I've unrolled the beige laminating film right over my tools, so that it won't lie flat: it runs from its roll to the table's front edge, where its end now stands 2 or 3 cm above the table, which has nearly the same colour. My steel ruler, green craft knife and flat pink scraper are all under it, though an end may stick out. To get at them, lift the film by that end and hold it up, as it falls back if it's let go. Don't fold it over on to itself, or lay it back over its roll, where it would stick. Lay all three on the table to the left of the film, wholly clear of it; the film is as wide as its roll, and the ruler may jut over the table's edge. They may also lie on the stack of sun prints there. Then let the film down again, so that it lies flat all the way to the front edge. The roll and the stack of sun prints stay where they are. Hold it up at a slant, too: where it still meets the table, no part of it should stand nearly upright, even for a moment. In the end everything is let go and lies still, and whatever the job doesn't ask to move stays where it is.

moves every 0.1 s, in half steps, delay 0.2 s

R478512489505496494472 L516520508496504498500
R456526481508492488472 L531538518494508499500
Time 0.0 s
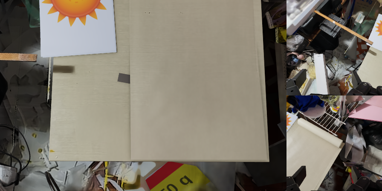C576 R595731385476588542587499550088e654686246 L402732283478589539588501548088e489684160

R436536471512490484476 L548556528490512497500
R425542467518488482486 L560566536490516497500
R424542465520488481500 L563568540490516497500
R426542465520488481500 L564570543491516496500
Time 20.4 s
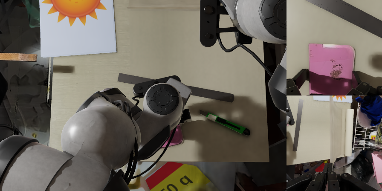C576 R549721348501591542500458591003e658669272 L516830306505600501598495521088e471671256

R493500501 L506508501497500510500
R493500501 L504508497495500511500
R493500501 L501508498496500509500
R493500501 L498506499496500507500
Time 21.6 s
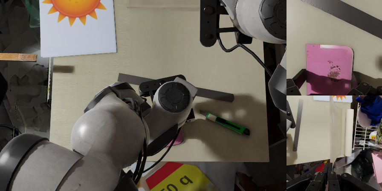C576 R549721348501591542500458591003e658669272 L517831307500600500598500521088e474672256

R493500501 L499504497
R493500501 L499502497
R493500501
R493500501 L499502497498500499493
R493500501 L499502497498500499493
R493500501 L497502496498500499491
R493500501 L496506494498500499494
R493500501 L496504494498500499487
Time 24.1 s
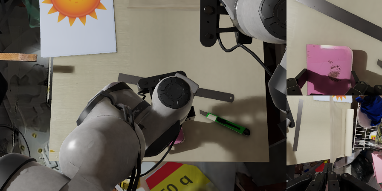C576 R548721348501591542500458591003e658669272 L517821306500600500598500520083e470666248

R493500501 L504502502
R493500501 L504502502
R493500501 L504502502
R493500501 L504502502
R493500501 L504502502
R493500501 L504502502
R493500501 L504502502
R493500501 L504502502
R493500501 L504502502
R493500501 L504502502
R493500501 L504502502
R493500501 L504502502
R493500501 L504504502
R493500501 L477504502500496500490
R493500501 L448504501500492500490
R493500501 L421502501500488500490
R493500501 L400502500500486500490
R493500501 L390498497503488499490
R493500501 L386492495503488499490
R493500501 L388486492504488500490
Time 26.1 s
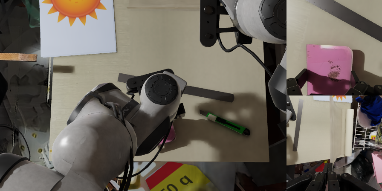C576 R548721348501591542500458591003e658669272 L509823307500600498596501527083e468666248

R493500501 L391484491504488502490
R493500501 L392482489504490502490
R493500501 L394484490504490502490
R493500501 L394484490504490500490
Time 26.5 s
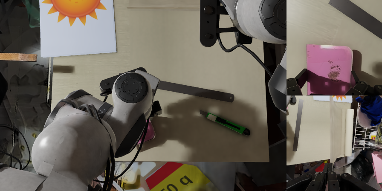C576 R548721348501591542500458591003e658669272 L494823308500600498594500534083e464665247

R493500501 L392486489504490500490
R493500501 L392486489504488500490
R493500501 L393486487504488502490
R493500501 L394488488504488502490
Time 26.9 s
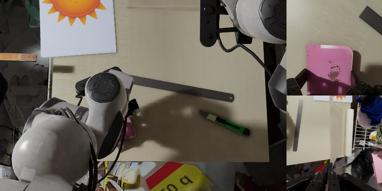C576 R548721348501591542500458591003e658669272 L480823308501600498592500540083e460664245

R493500501 L403488488504490502490
R493500501 L428488489504494502490
R493500501 L439496488504496502490
R493500501 L450502489504496500490
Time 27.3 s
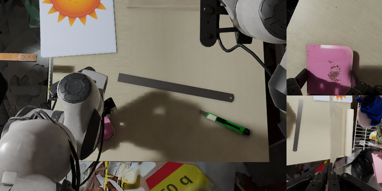C576 R548721348501591542500458591003e658669272 L466823308500600498588501547083e457663244

R493500501 L459504489
R493500501 L468512489
R493500501 L477518488
R493500501 L483524489
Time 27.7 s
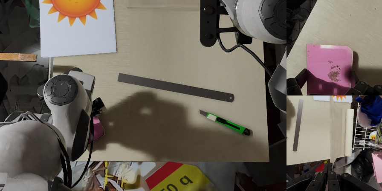C576 R548721348501591542500458591003e658669272 L459823308500600499587500549083e455663244

R493500501 L487522491
R493500501 L488522492
R493500501 L489520495
R493500501 L489520495
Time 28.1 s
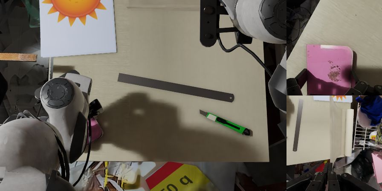C576 R548721348501591542500458591003e658669272 L458826307501600500586500550083e454664246

R493500501 L490522497
R493500501 L490516497501504503514
R493500501 L492512498501504503505
R493500501 L494506499501504503505
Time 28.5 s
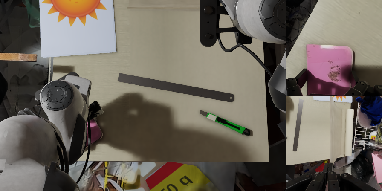C576 R548721348501591542500458591003e658669272 L458829307501600500586499550083e454665249

R493500501 L495502502
R493500501 L495500502
R493500501 L493500501
R493500501 L496500500
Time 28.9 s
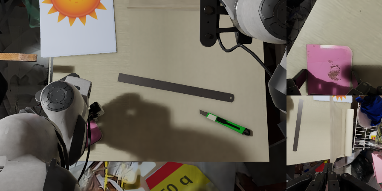C576 R548721348501591542500458591003e658669272 L458830306501600499587500549088e454666250

R493500501
R493500501
R493500501
R493500501
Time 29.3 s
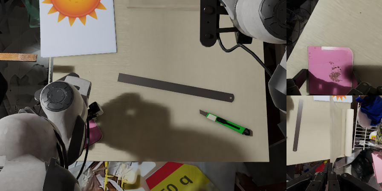C576 R548721348501591542500458591003e658669272 L457830307500600500588500548088e454666250

R493500501
R493500501
R493500501
R493500501
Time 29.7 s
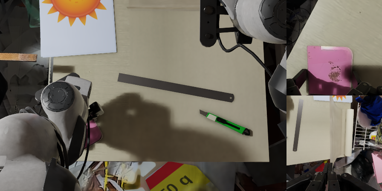C576 R548721348501591542500458591003e658669272 L457830307500600500587500549088e454666249

R493500501
R493500501
R493500501
R493500501 L499474497
R493500501 L501446498
R493500501 L521432499500496500500
R493500501 L543424494498492499500
R493500501 L567438491498488499500
R493500501 L585456486498484499500
R493500501 L595472484498482499500
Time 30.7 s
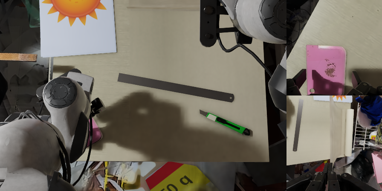C576 R548721348501591542500458591003e658669272 L460824308500600501586500550088e455664245

R493500501 L597484484496482500500
R493500501 L596488487496482500500
R493500501 L596488492496482500500
R493500501 L595488498497482501500
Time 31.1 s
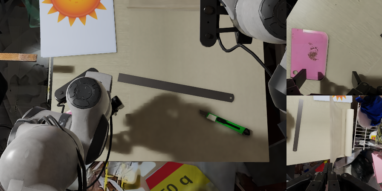C576 R548721348501591542500458591003e658669272 L474821307500600501582499557088e459662241

R493500501 L595490502497482501500
R493500501 L595492502496482500500
R493500501 L596496505496484500500
R493500501 L596500505496484500500
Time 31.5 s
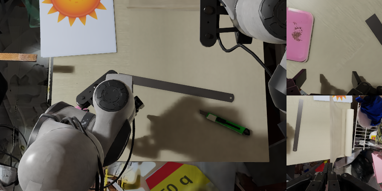C576 R548721348501591542500458591003e658669272 L488820306500600502577499564088e463662241

R493500501 L598500506495484502500
R493500501 L598502504495482502500
R493500501 L600502505495482502500
R493500501 L599502507495482502500
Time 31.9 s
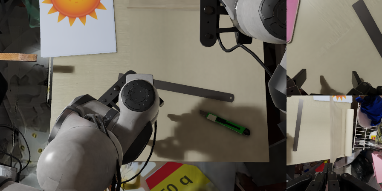C576 R548721348501591542500458591003e658669272 L502819306501600502571498571088e467663242

R493500501 L599502507495484502500
R493500501 L599502507495484502500
R493500501 L599502507496484503500
R493500501 L599502507496484503500
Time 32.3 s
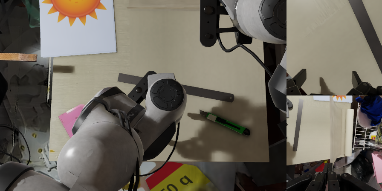C576 R548721348501591542500458591003e658669272 L516819306501600501564498577088e471665245

R493500501 L599502507496482503500
R493500501 L598502506496482503500
R493500501 L597502508496482503500
R493500501 L596502509496484503500
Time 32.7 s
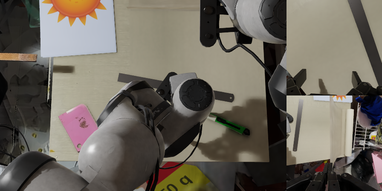C576 R548721348501591542500458591003e658669272 L531819306501600502557498582088e476668248

R493500501 L596504509496484503500
R493500501 L593506510496484503500
R493500501 L589508510496484504500
R493500501 L566508510496488504500
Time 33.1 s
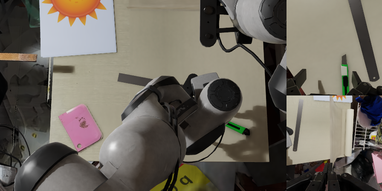C576 R548721348501591542500458591003e658669272 L545819306502600501550498586088e482671250

R493500501 L553514511496490504500
R493500501 L541520511498492504500
R493500501 L528520512498494504500
R493500501 L518524509
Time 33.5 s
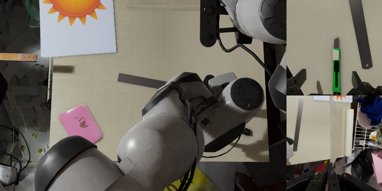C576 R548721348501591542500458591003e658669272 L556820306502600501545499589088e487674252

R493500501 L512526508
R493500501 L509526509
R493500501 L507520508
R493500501 L509518509
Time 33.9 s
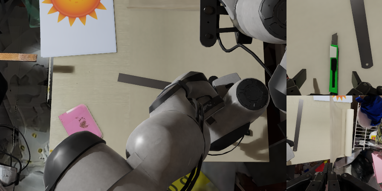C576 R548721348501591542500458591003e658669272 L558823306501600500543499590088e489677254

R493500501 L510518507
R493500501 L510518507
R493500501 L508520506
R493500501 L507516508
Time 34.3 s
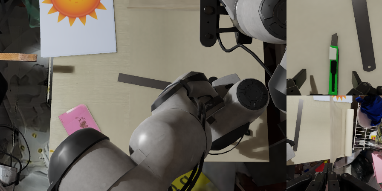C576 R548721348501591542500458591003e658669272 L558826307500600500543500590088e491679256

R493500501 L507510508
R493500501 L509506509
R493500501 L509502509
R493500501 L509500509
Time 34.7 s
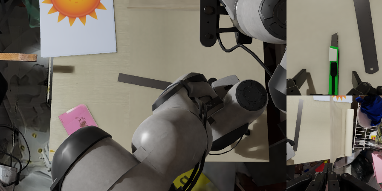C576 R548721348501591542500458591003e658669272 L558828306500600500543500590088e492680257

R493500501 L506500505
R493500501 L503502504
R493500501
R493500501
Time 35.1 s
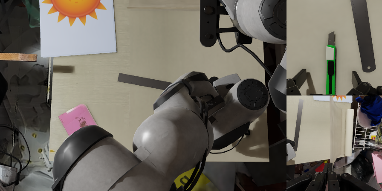C576 R548721348501591542500458591003e658669272 L559828308500600500543500590088e492680257

R493500501
R493500501
R493500501
R493500501
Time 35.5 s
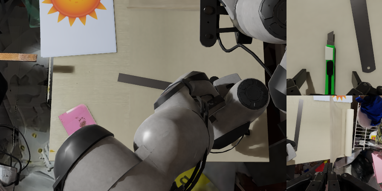C576 R548721348501591542500458591003e658669272 L559829308500600500543500590088e492681257

R493500501
R493500501
R493500501
R493500501
R493500501
R493500501 L502494501500500500482
R493500501 L503492504500500500482
R493500501 L503492504500500500460
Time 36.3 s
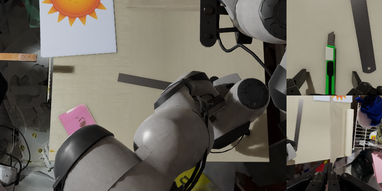C576 R548721348501591542500458591003e658669272 L559829308500600500543500590086e492681257

R493500501 L501494503500500500460
R493500501 L500496500500500500460
R493500501 L501496498500500500460
R493500501 L499494497500500500460
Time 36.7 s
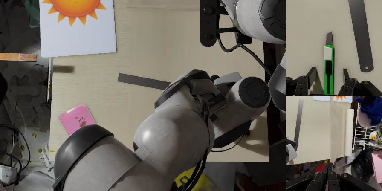C576 R548721348501591542500458591003e658669272 L559828308500600500543500590052e492681257

R493500501 L498490495498500499463
R493500501 L496492494498500499473
R493500501 L496492494498500499481
R493500501 L498494495498500499482
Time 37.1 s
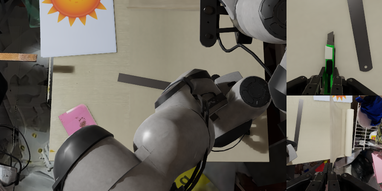C576 R548721348501591542500458591003e658669272 L559828309499600500543500590018e492680257

R493500501 L498492495498500499482
R493500501 L498492495
R493500501 L498492495
R493500501 L498492495
R493500501 L500494496
R493500501 L500480496
R493500501 L498468495
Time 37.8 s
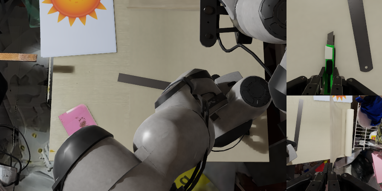C576 R548721348501591542500458591003e658669272 L559827308499600500543500590018e492680257

R493500501 L497450496
R493500501 L497438496
R493500501 L496452496
R493500501 L494470495
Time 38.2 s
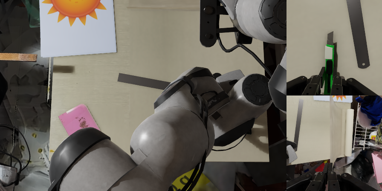C576 R548721348501591542500458591003e658669272 L560823309499600500542501591018e491678255

R493500501 L493490492
R493500501 L493502492
R493500501 L495506493
R493500501 L499504497
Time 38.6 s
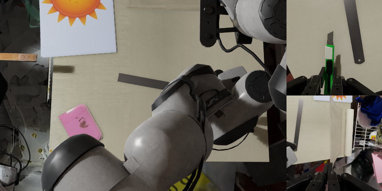C576 R548721348501591542500458591003e658669272 L559817308499600500542501591018e489675253

R493500501
R493500501 L505498503
R493500501 L507498504
R493500501 L504498504
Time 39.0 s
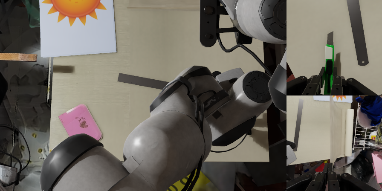C576 R548721348501591542500458591003e658669272 L558818307499600499543502590018e488675253

R493500501 L503498504
R493500501
R493500501
R493500501
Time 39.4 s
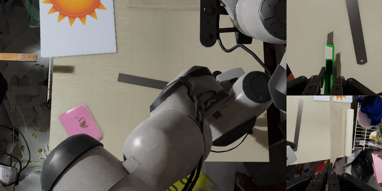C576 R548721348501591542500458591003e658669272 L559818308500600499543501590018e488675253

R493500501
R493500501 L474500507500504500490
R493500501 L450502515500508500490
R493500501 L424502523500512500490
R493500501 L412500525500514500490
R493500501 L405498525502516501490
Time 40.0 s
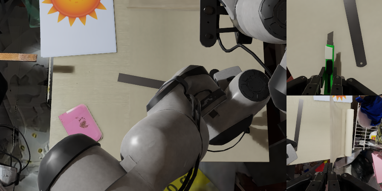C576 R548721348501591542500458591003e658669272 L556818309500600499545501589018e487675253

R493500501 L407496521502516501490
R493500501 L411496518502516501490
R493500501 L412496519500516500490
R493500501 L412496521500518500490
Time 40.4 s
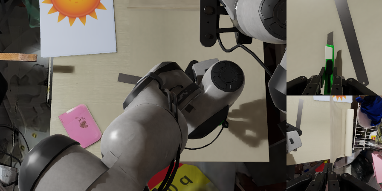C576 R548721348501591542500458591003e658669272 L542819314500600499552501586018e481673253

R493500501 L411496523501518498490
R493500501 L411496523503518499490
R493500501 L413498522503516499490
R493500501 L414498520500516500490
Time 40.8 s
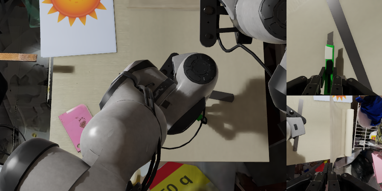C576 R548721348501591542500458591003e658669272 L528819318500600499559501581018e476671253

R493500501 L416496521500516500490
R493500501 L414496524500518500490
R493500501 L414496524502518501490
R493500501 L413496526502518501490
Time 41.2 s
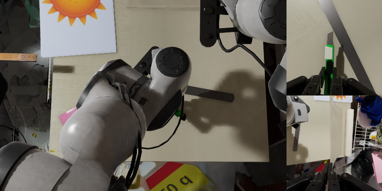C576 R548721348501591542500458591003e658669272 L515819322500600499565501576018e471669253

R493500501 L414498524502518501490
R493500501 L414498524502516501490
R493500501 L413498526500516500490
R493500501 L413498526500516500490
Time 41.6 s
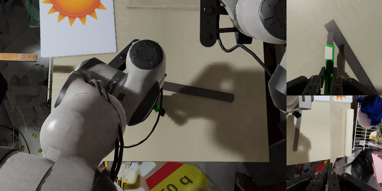C576 R548721348501591542500458591003e658669272 L501819326500600499572501570018e466669253

R493500501 L415498527500518500490
R493500501 L415498527500518500490
R493500501 L416498525500518500490
R493498501 L415498527502516501490
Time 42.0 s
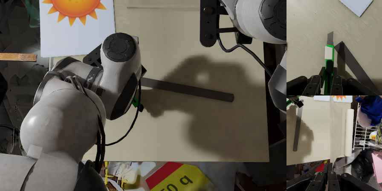C576 R548721348501591542500458591003e658669272 L488819330500600499577500564018e462668254

R493500501 L416498530502516501490
R493500501 L415498532500516500490
R493500501 L421500533500516500490
R493500501 L444500528500512500490
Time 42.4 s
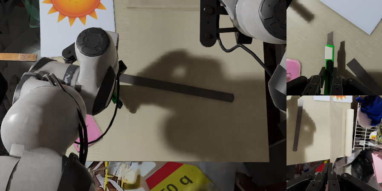C576 R548721348501591542500458591003e658669272 L474819333500600500582500557018e458668254

R493500501 L454508526500512500490
R493500501 L463516524498510499490
R493500501 L473518522498508499490
R493500501 L480528522
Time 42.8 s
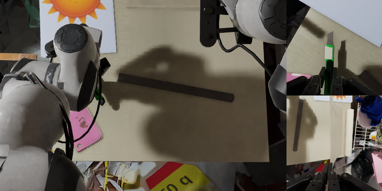C576 R548721348501591542500458591003e658669272 L464818335500600501586500552018e454668254

R493500501 L490536520
R493500501 L495538520
R493500501 L497534519
R493500501 L497534519
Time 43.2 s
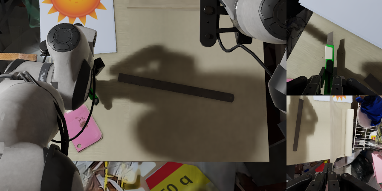C576 R548721348501591542500458591003e658669272 L461820336500600500587500550018e453669255

R493500501 L497532519
R493500501 L497532519
R493500501 L498534517
R493500501 L498528517499504502528
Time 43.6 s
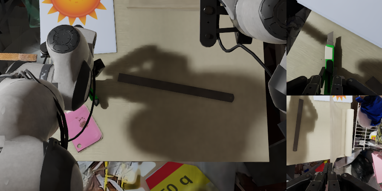C576 R548721348501591542500458591003e658669272 L461823336501600500587499550018e452671258

R493500501 L498524517499504502528
R493500501 L498518517498504504527
R493500501 L498516517500502504518
R493500501 L496516516500502504509
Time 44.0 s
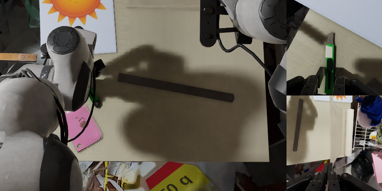C576 R548721348501591542500458591003e658669272 L461825336501600500587499550032e452672259

R493500501 L497516514
R493500501 L498514513
R493500501 L499512511
R493500501 L501508507
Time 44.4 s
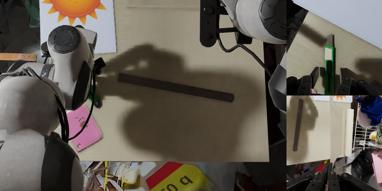C576 R548721348501591542500458591003e658669272 L461825337500600500587500549045e453673260

R493500501
R493500501
R493500501 L499496497
R493498501 L499494497
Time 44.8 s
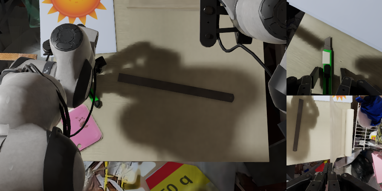C576 R548721348501591542500458591003e658669272 L461827338500600500587500549045e453674262

R493500501 L499496497
R493500501 L499496497
R493500501 L499496497
R493500501 L499496497
R493500501 L499496497
R493500501 L499496497
R493500501 L499496497
R493500501 L499496497
R493500501 L500496496
R493500501 L500496496
R493500501 L500498496
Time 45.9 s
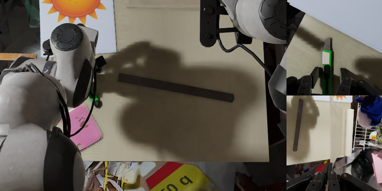C576 R548721348501591542500458591003e658669272 L461827339500600500587500549045e453674262

R493500501 L501498494
R493500501 L501500494
R493500501 L500500496
R493500501
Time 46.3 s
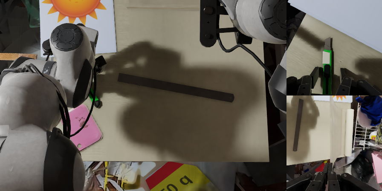C576 R548721348501591542500458591003e658669272 L461827339499600500587500549045e453674262

R493500501
R493500501
R493500501
R493500501 L506474501
R493500501 L511448501498496499500
R493500501 L539446497498486499540
